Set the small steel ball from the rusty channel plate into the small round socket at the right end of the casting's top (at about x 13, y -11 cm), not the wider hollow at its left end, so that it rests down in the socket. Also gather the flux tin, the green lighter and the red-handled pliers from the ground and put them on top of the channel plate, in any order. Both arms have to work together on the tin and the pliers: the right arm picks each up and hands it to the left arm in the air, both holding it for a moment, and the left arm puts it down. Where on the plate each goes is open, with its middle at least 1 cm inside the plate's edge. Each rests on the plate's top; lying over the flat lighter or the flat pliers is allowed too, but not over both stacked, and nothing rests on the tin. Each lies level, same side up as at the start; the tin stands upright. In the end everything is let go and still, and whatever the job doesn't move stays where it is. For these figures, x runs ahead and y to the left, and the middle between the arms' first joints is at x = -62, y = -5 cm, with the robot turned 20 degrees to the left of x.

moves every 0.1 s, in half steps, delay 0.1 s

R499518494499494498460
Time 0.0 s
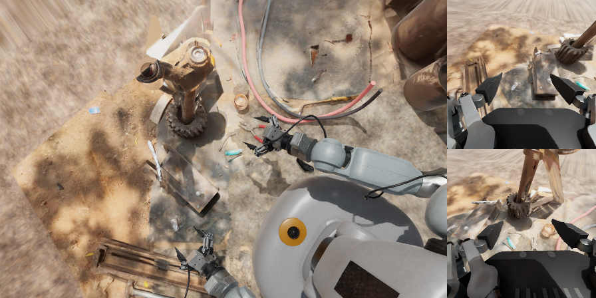C585 R525761289426558534542500591092e666705237 L470762197438559551564501577093e584705098

R496536489499490494460
R496568481498482489466
R491586473497474488484
R495608471497470483495
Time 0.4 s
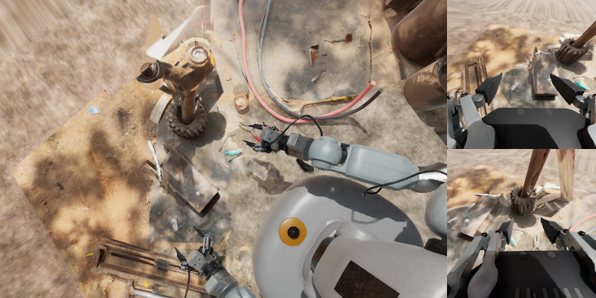C585 R524770286426562526533500595053e665705242 L470762197438559551564501577093e584705098

R492614470497470483500
R492616470497470483500
R494618469496468481500e448510569
R493610472497470483500e444510562
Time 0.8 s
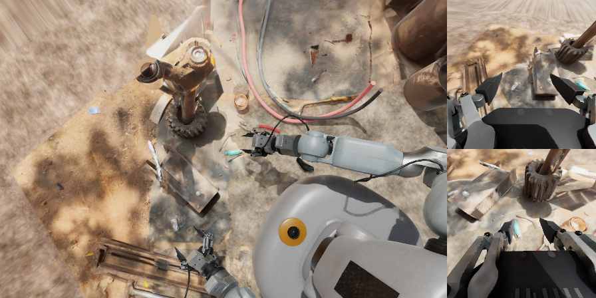C585 R522791279429570508511500599050e658707253 L470762197438559551564501577093e584705098

R495604475498472485500
R497580479499480487500
R500560488498486489500
R498528492500492496500
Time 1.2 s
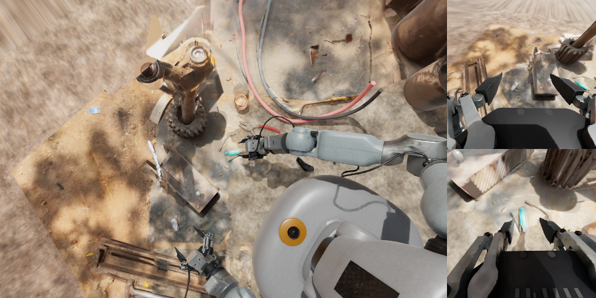C585 R520810273436577494493501600050e648709262 L470762197438559551564501577093e584705098

R500512500
hold
hold
hold
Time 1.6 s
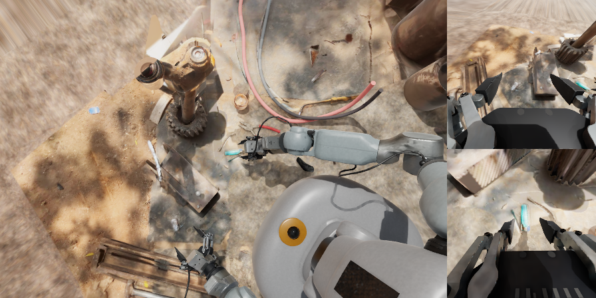C585 R520811273437577494491501600050e645710263 L470762197438559551564501577093e584705098

hold
R492516498
R485532497
R484540496
R485542497498502501500
R488532500
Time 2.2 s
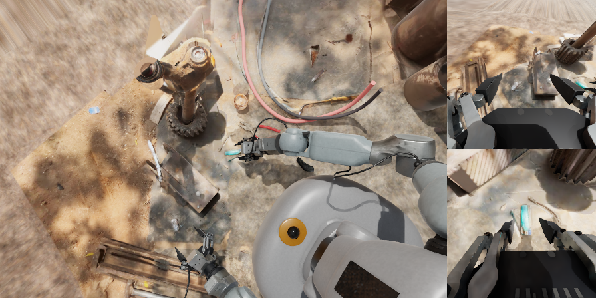C585 R516818272436577494492501600050e641712262 L470762197438559551564501577093e584705098

R493526500
R494516501
R495512499
R499506498500500500460
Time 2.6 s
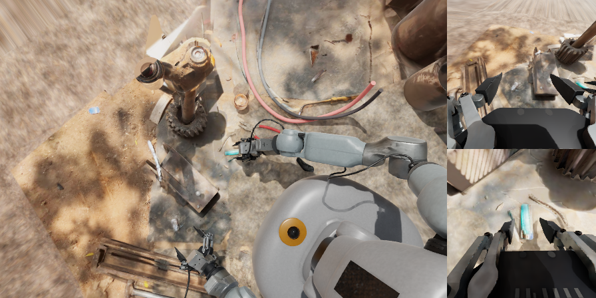C585 R515821273436577494492501600050e637713261 L470762197438559551564501577093e584705098

R501502497500500500460
R500500500500500500460
R502502499499500498478
R502502499499500498478
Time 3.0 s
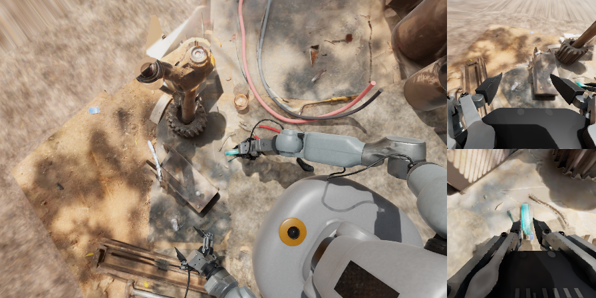C585 R515822273436577494492501600023e637713261 L470762197438559551564501577093e584705098

R502500499500500500478
R489482497
R476464495500496500490
R450428494501494502490
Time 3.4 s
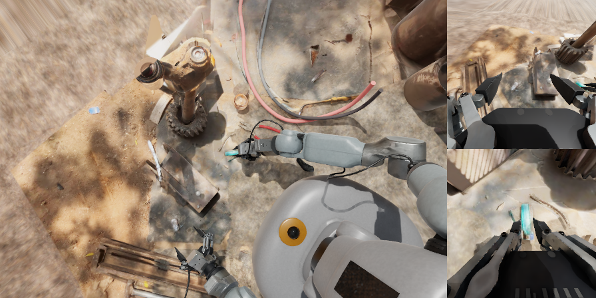C585 R514819271437577493491502600023e636713262 L470762197438559551564501577093e584705098

R436404493501492502490
R409396483500490504490
R395402482500488504490
R380430479502488503490
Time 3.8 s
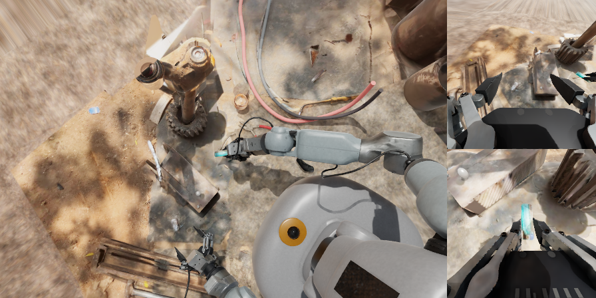C585 R499802269438577489485502599023e629713265 L470762197438559551564501577093e584705098

R371452480502486503490
R370474475501486502490
R373486483501486502490
R383498482500488500490
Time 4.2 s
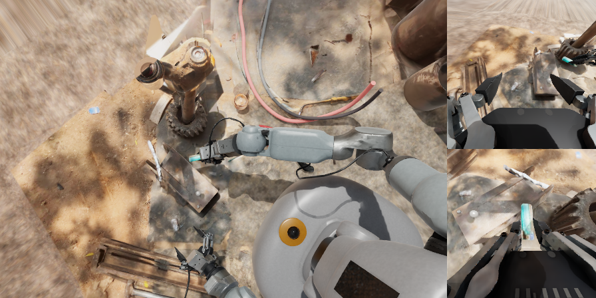C585 R476795264437576485477500597023e611713267 L470762197438559551564501577093e584705098

R395510486502492499490
R421530487
R442542487e416476490
R476546498e447480500
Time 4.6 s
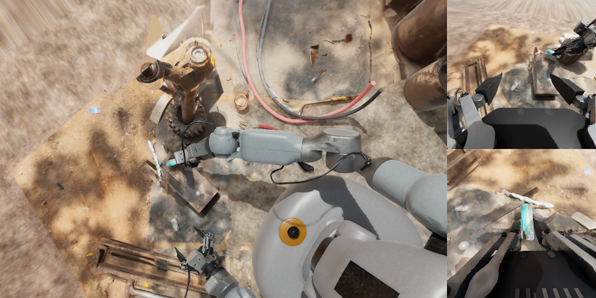C585 R455798260437575481472500596023e588709265 L470762197438559551564501577093e584705098

R494536506
R504526507
R501518502
R498506501
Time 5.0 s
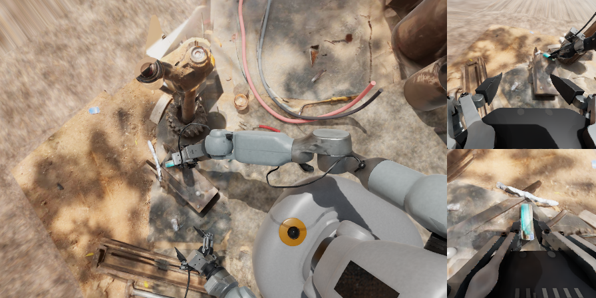C585 R454803260438576482472500596023e583707265 L470762197438559551564501577093e584705098

hold
hold
hold
R499500503500500500520
R499500503500500500520
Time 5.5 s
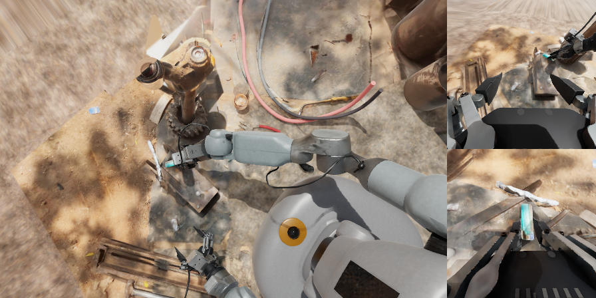C585 R454804260438576482472500596024e582707264 L470762197438559551564501577093e584705098

R499500503500500500517
R500500500500500500507
hold
hold
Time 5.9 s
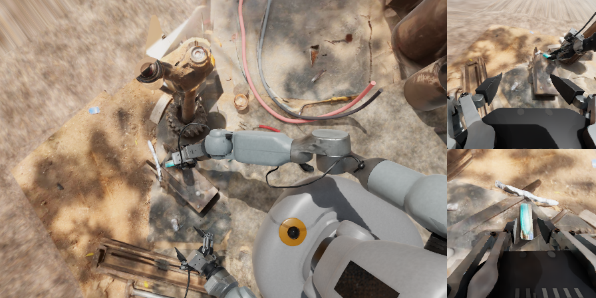C585 R454804260438576482472500596041e583707265 L470762197438559551564501577093e584705098

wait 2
R507480500
R516460500
R540452473498500508500
R559456443496500516500
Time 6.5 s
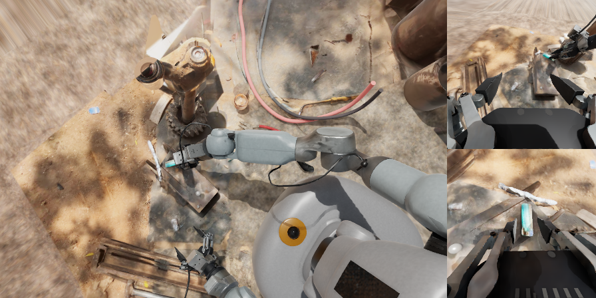C585 R457799260437576482472499596041e588709266 L470762197438559551564501577093e584705098

R579482409493500520500
R580494399492500523500e617526479
R579504397491500521500e604518477
R579512404493500520500
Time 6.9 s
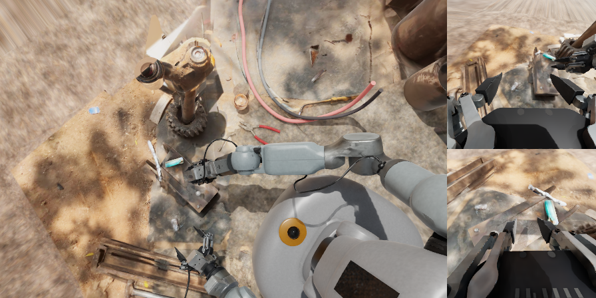C585 R473796242426564480473499596041e612715262 L470762197438559551564501577093e584705098

R560514424495500515500
R547518445497500506500
R518508478
R507504492
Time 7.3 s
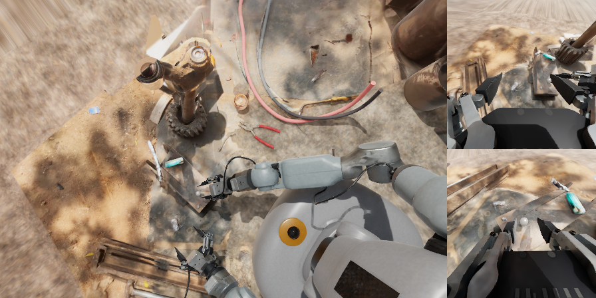C585 R482799230422558478473500596041e622717258 L470762197438559551564501577093e584705098

R499498503
hold
R490510499
R482524497
R481526495
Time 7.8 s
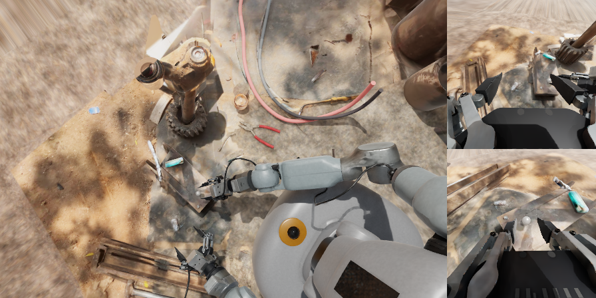C585 R480801229421558478473500596041e621717257 L470762197438559551564501577093e584705098

R485524495
R489518497
R492512498e481496511
R497506499500498500460e489496513
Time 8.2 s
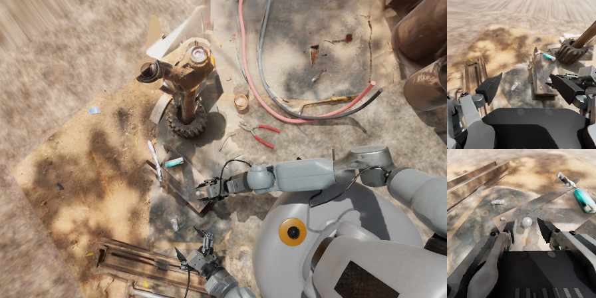C585 R478804228421558478473501596041e617718256 L470762197438559551564501577093e584705098

R499502503501498502460
R502504503500500500468
R501504502500500500482
R501502502500500500482
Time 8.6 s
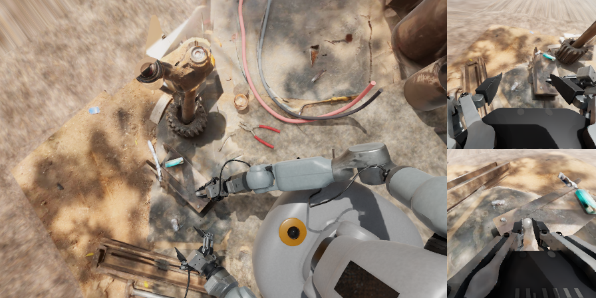C585 R477804228421557477472500596019e616717257 L470762197438559551564501577093e584705098

R503502501502500499482
R502480508
R503456514
R504416535498504501490
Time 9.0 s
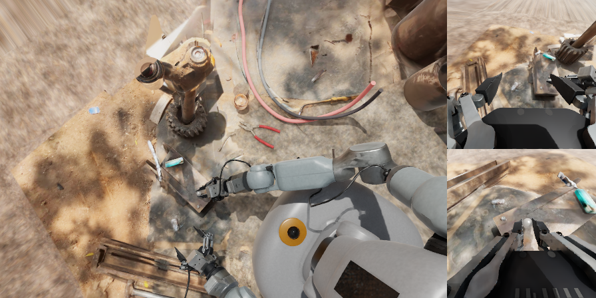C585 R478801230422559478472499596019e618716259 L470762197438559551564501577093e584705098

R507388549
R517384573500508504490
R524392590500512504490
R533406598499516503490
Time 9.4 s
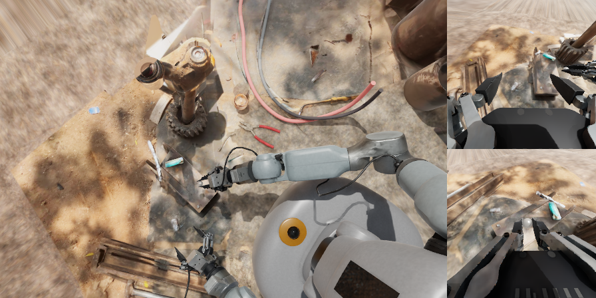C585 R483782244421559482478501598019e629712267 L470762197438559551564501577093e584705098

R534406603500516504490
R535408602502514503490
R535408602501514502490
R534408603501516502490
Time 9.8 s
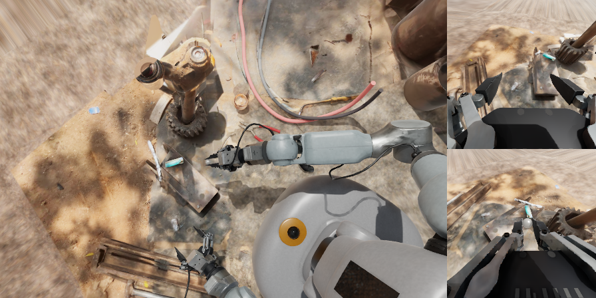C585 R490766265420559491489501599019e640706274 L470762197438559551564501577093e584705098

R535408605502516503490
R536410604502516503490e546448545
R536410604501516502490e544444549
R536412604503514501490
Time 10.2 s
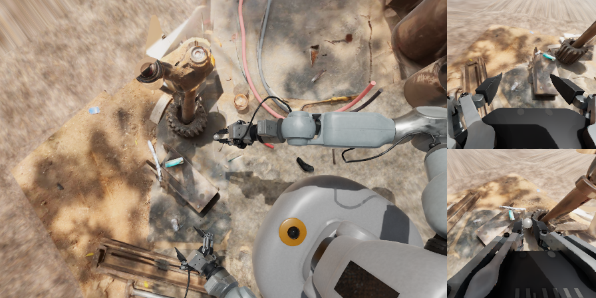C585 R497751283419558499500501600019e649698280 L470762197438559551564501577093e584705098

R536412604504514502490
R534414607503516501490
R529416608501516502490e527432547
R507422616502514503490e505434557
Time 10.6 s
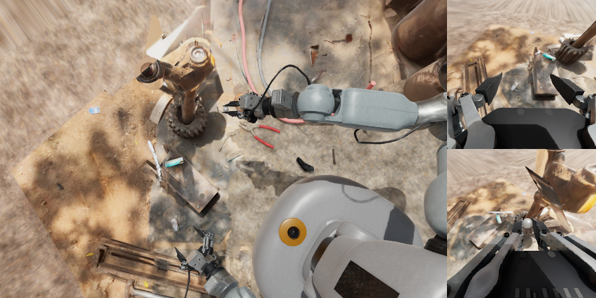C585 R504735304419558508511501599019e654689287 L470762197438559551564501577093e584705098

R491432625504512500490
R468450625503510501490
R451460620501510502490e439480547
R457478594500508500490e446476543
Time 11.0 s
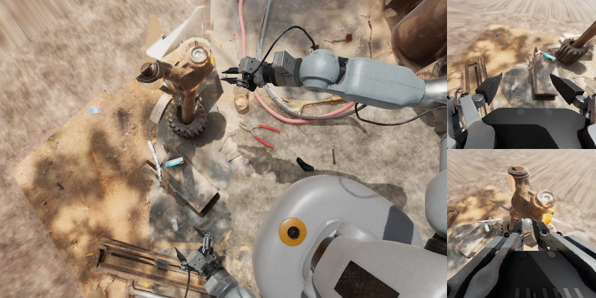C585 R500722330420558515519501598019e650681297 L470762197438559551564501577093e584705098

R468484569
R482494533
R493498511
hold
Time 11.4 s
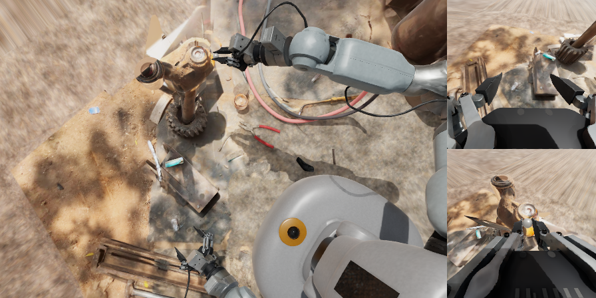C585 R496720339420558517521500598019e643678301 L470762197438559551564501577093e584705098

hold
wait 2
R479502503
R460504507
R446508510
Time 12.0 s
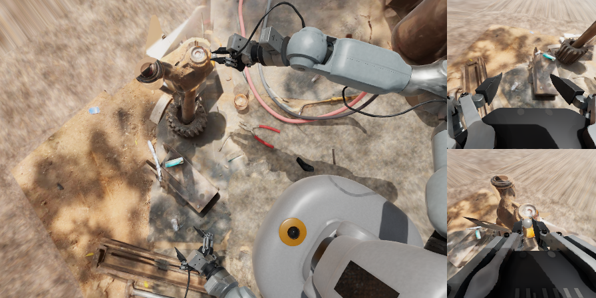C585 R493721339420558517521500598019e641679302 L470762197438559551564501577093e584705098

R441510513e442494519
R450512513e455484521
R464512514
R482516508
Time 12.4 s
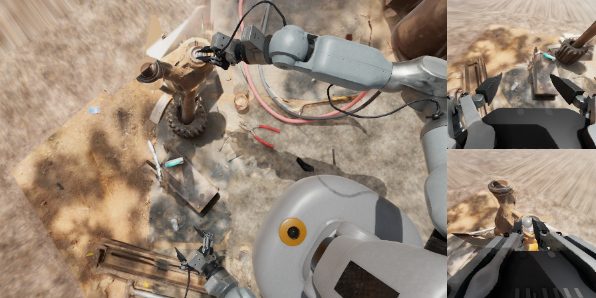C585 R482723341420558517521500598019e631679304 L470762197438559551564501577093e584705098

R490514503
R498508504e501484509
R501506502e503484510
R505506504
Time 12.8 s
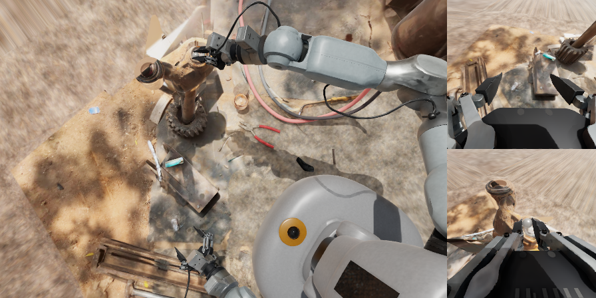C585 R480724341420557517520500598019e628679305 L470762197438559551564501577093e584705098

R504506502
R504506502
R504506502
R504506502
R504504502
R504504502
R504504502500502500514
R503504501500500500514
R502504499500500500512
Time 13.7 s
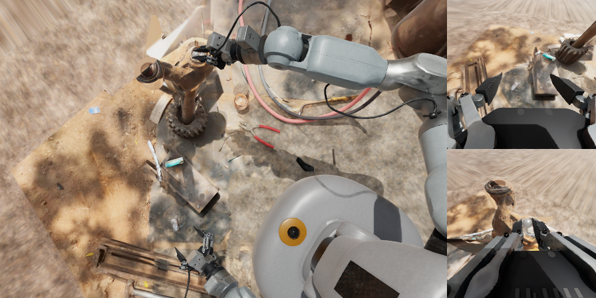C585 R481724343420557518521499598026e629678305 L470762197438559551564501577093e584705098

R499504494499500498505
R499506491
R499506491
R499506491
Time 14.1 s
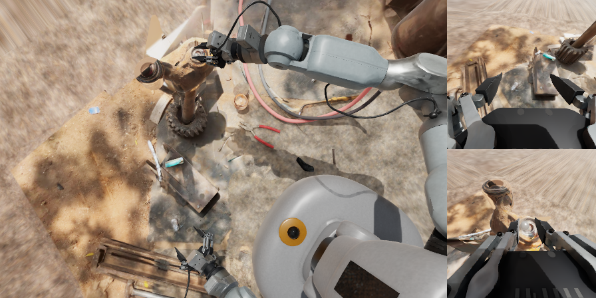C585 R481724343420557519522499598031e629678306 L470762197438559551564501577093e584705098

R499506491
R516490488
R535476485
R576476484
R602478485e608420507
